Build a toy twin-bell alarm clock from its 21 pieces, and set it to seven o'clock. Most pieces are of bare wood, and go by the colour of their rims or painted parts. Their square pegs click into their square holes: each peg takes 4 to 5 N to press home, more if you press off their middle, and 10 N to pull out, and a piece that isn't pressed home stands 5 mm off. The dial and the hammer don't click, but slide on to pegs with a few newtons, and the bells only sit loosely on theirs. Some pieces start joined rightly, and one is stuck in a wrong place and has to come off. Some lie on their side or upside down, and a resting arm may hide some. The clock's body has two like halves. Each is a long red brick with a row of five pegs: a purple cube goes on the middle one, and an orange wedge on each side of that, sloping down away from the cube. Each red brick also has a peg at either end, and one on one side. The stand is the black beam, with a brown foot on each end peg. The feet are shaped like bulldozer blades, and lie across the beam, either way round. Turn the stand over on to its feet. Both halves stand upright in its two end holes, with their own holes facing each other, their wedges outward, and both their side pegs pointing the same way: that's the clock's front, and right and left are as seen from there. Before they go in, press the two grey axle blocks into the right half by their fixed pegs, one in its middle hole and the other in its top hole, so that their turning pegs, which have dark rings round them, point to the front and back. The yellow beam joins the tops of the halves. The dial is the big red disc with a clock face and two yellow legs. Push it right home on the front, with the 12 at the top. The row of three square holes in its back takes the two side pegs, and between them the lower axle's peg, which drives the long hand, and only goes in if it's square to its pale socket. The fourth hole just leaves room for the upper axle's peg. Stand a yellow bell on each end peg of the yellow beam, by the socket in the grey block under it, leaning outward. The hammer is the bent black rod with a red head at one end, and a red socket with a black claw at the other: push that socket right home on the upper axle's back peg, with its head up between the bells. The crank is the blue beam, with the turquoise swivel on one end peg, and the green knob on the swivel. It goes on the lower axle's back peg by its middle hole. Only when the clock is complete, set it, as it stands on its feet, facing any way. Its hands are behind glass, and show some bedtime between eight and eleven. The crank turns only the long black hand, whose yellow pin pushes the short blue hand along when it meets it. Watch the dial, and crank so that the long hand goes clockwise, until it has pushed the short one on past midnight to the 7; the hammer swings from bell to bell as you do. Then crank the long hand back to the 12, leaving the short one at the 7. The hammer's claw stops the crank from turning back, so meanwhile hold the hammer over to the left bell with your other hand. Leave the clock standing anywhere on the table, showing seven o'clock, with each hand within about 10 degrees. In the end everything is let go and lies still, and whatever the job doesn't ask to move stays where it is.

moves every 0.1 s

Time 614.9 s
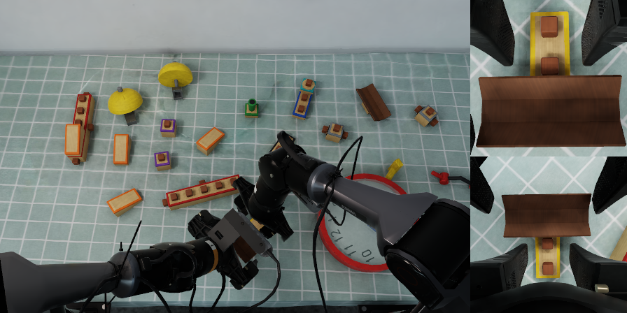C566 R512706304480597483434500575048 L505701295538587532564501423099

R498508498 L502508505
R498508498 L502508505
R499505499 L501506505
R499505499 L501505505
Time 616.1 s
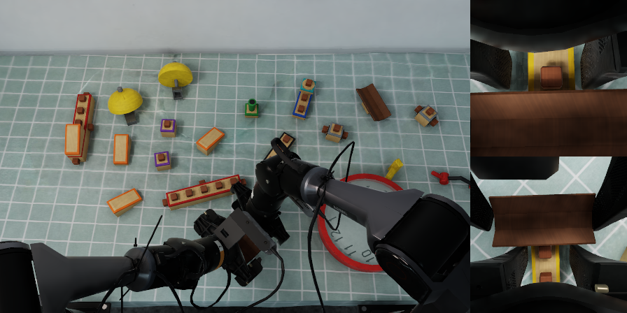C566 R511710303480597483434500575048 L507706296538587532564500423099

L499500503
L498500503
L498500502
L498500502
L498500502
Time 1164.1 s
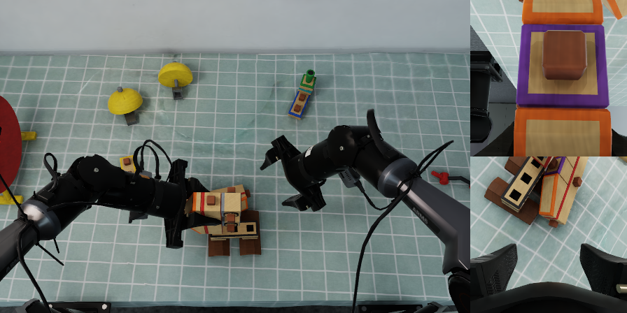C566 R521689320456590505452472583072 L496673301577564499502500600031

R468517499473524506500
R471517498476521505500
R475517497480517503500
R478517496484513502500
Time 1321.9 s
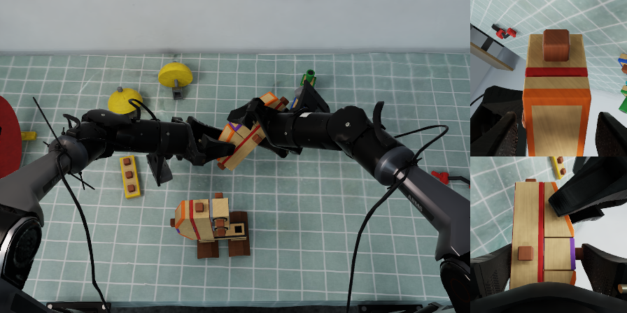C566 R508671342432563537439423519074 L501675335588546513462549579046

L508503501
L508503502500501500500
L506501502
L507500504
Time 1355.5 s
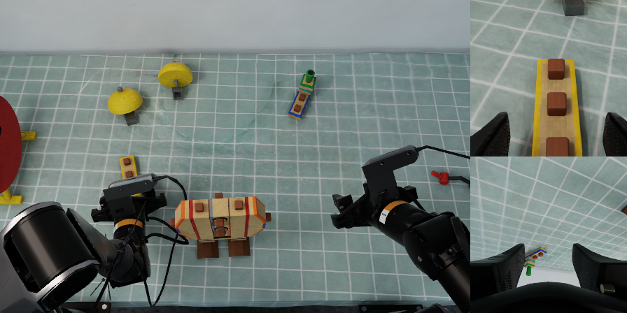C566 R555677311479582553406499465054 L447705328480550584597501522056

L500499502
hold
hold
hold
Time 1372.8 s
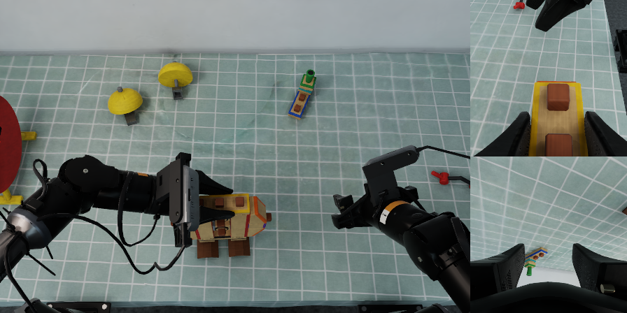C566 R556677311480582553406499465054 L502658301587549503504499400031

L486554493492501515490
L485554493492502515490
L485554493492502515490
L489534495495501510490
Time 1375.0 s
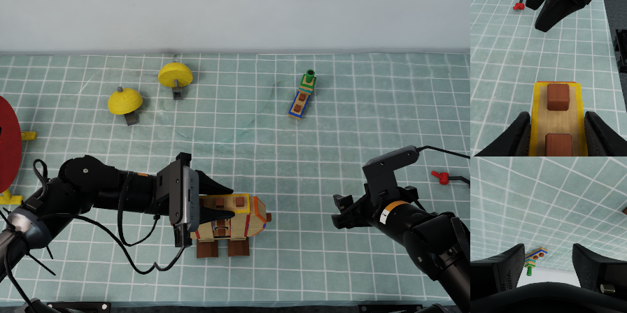C566 R556677311480582553406499465054 L502658301587549503503500400031

hold
hold
L500499500500500500526
L500499500500500500526
L500499500501500500521
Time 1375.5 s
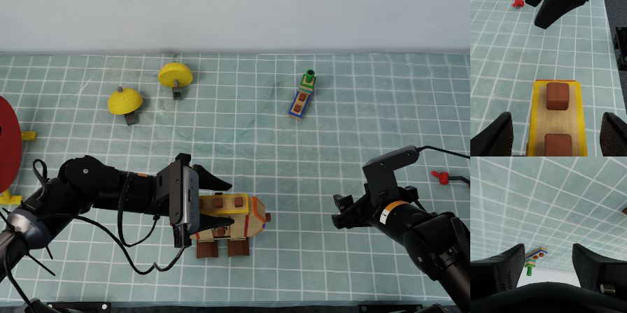C566 R556677311480582553406499465054 L502659301587550503503499400053

L500497500
L501497501
L501497500
L501497500
L495494500
L489490500
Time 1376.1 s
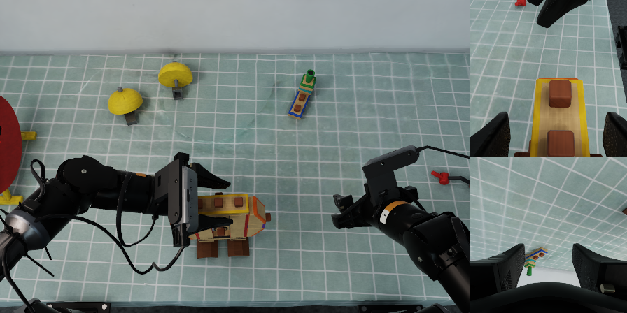C566 R556677311480582553406499465054 L501658301586550504504500400055

L481484509499495499500
L476478517497491500500
L482477541495480499500
L490477560494471498500
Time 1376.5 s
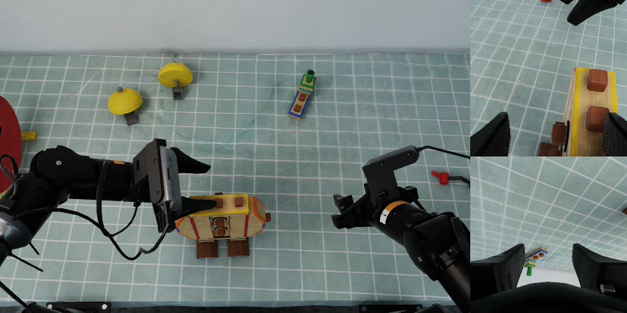C566 R556677311480582553406499465054 L494653309584552514519496402055

L493486573494464495500
L493495581494460493500
L487506579494459493500
L483511575495459492500
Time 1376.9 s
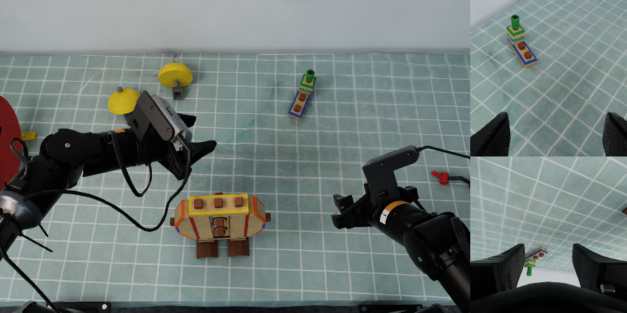C566 R556677311480582553406499465054 L490654334573551546559488420055

L475520567494459494500
L469527561494459496500
L460537550492459499500
L454546541490459502500
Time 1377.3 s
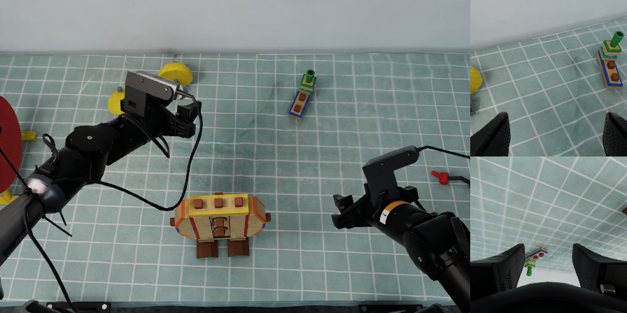C566 R556677311480582553406499465054 L479663353546553571588482456055

L449553529489460505500
L446557520488461507500
L444560510488462509500
L443562503487462510500
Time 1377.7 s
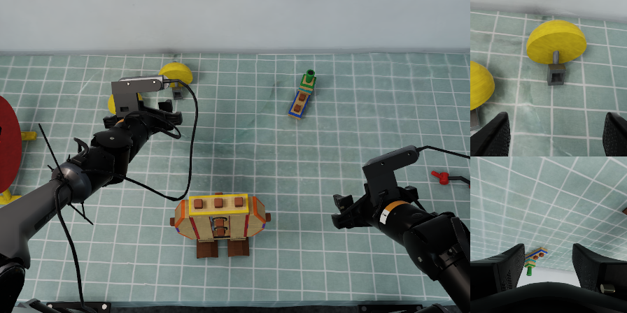C566 R556677311480582553406499465054 L461681360508564576599487501055

L449558500490467510500
L456552499492471509500
L468541504495481507500
L478533509497488505500
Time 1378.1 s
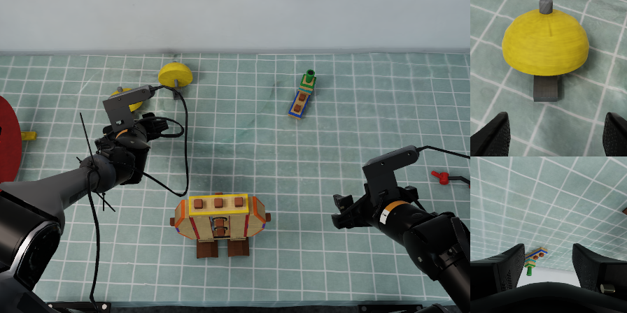C566 R556677311480582553406499465054 L448698360479571568595498531055

L488521513499495503500
L492512514
L496505510
L498502507
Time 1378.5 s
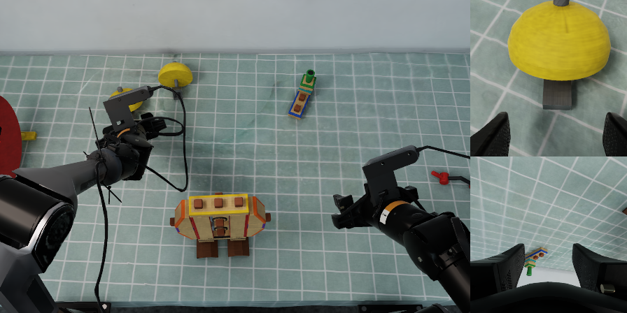C566 R556677311480582553406499465054 L445703362476571567594499534055

L500500505
L500500504
L499500504
L499500503
L499500503
L500500503
L500501503
L500500503
L499500503
L500501503
L500501503
L499500503
L499501503
L500501503
L500500503
L499501503
L499501503
L500501503
L499501503
L499501503
L500501503
L499501503
L500501503
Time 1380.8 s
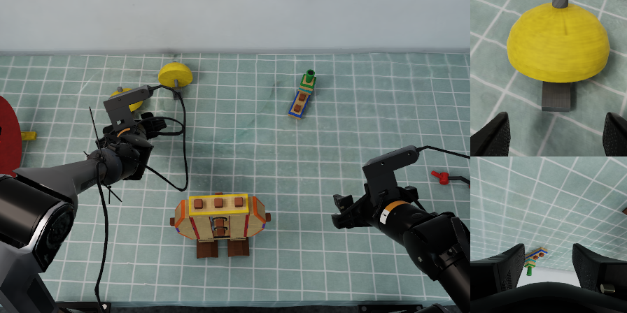C566 R556677311480582553406499465054 L445703362476570567594499534055

L499503505500500501490
L498505507500500501490
L497506509501500501495
L497505510
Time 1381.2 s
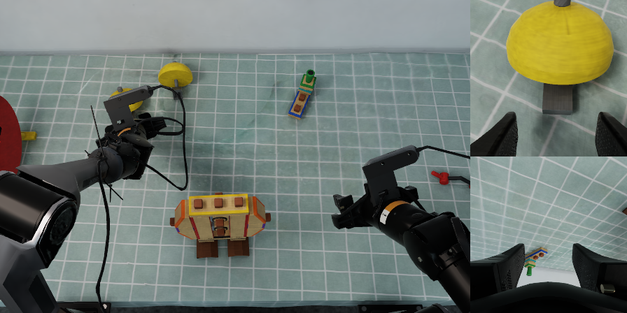C566 R556677311480582553406499465054 L445704363476570567594499535046

L497505510
L498505510
L498506510
L499507509
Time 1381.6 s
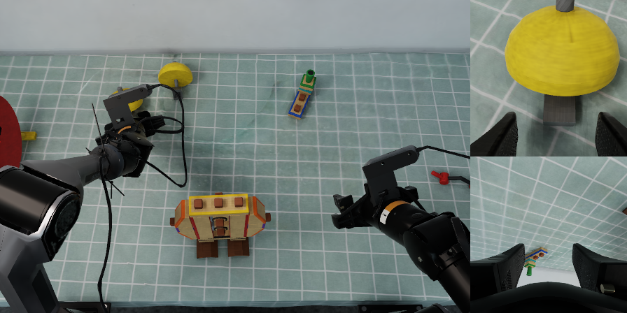C566 R556677311480582553406499465054 L444706366475570567594499535046

L499507509
L499506508
L499506509
L499506509
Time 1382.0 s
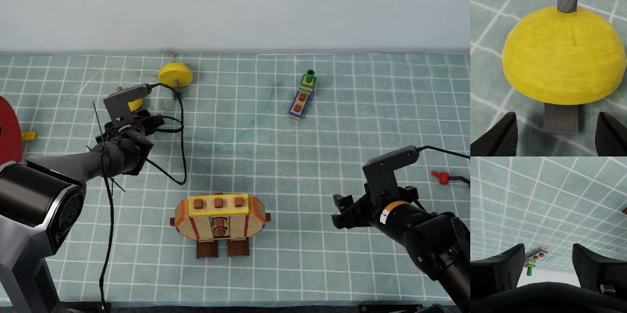C566 R556677311480582553406499465054 L443708367475570567594499535046

L499507509
L500505507
L500504507
L500504507
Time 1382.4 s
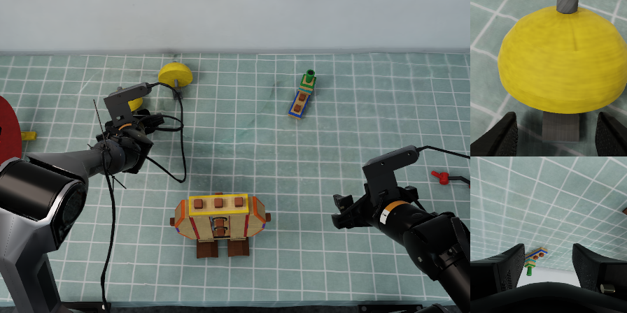C566 R556677311480582553406499465054 L443709369475570567594499535046

L500503506
L501503504
L501502503
L501501503
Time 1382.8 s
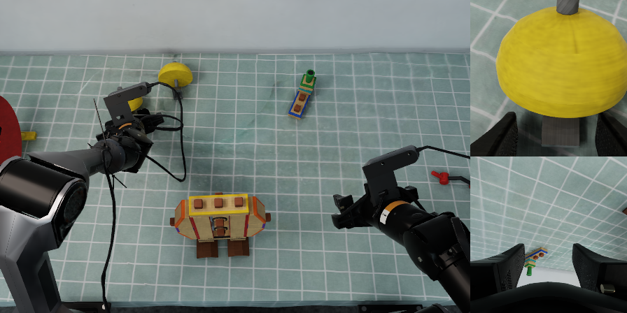C566 R556677311480582553406499465054 L442709369475570567594499535046

L501501503
L501501503
L501501503
L501501503
L501501503
L501502503
L500501502
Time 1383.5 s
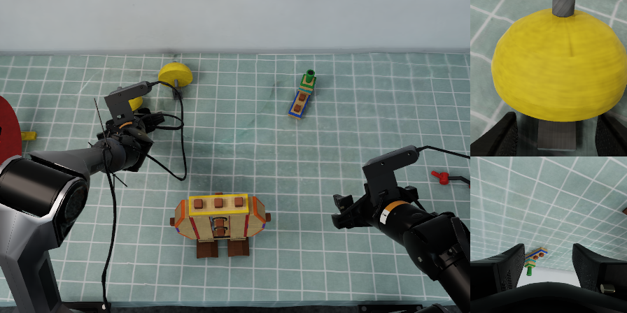C566 R556677311480582553406499465054 L443710370476570568594499535046

hold
hold
hold
L500500500499500501460
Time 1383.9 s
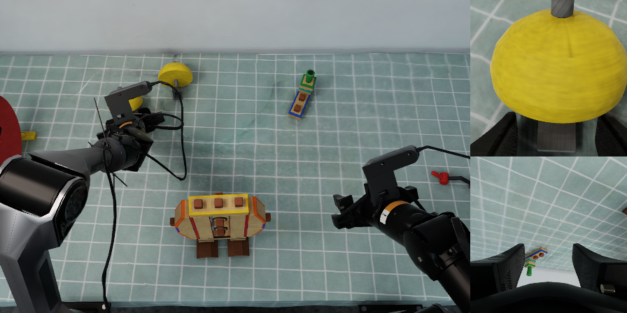C566 R556677311480582553406499465054 L443710370476570568594500534039

L500500500499500500460
L500501500500500500469
L500501499500500500479
L500501499500499499479
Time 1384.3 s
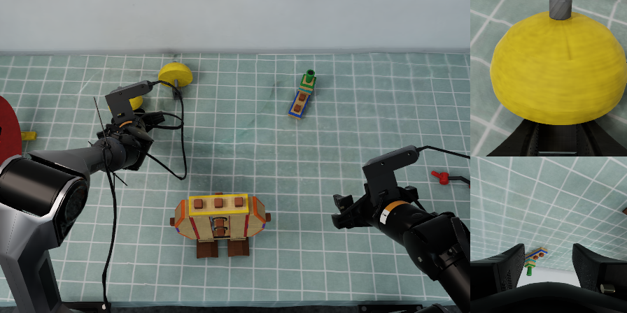C566 R556677311480582553406499465054 L443709370476570567594500534022

L500501499500500500479
hold
L500501499
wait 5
L500501499
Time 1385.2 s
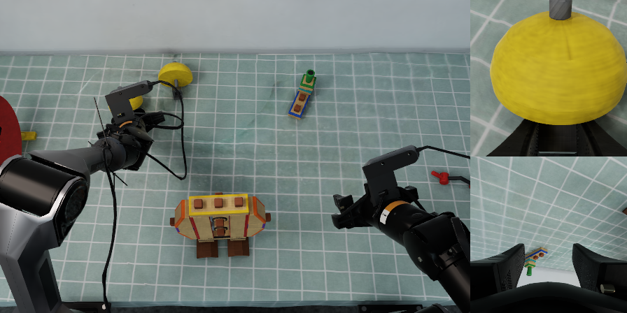C566 R556677311480582553406499465054 L443709370476570568594500534022

hold
L500501498
L499501498
hold
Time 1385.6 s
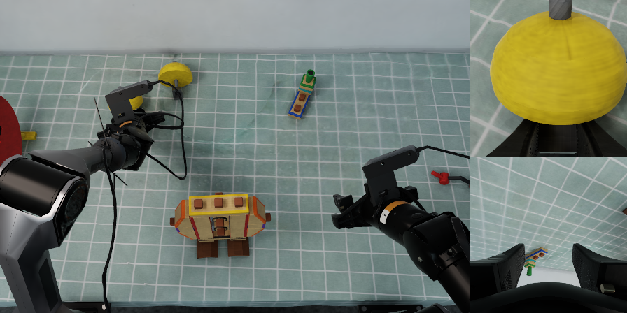C566 R556677311480582553406499465054 L443709370476569568594500534022

hold
hold
L499501498
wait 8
L500497499
L500493500
L505484502500502499490
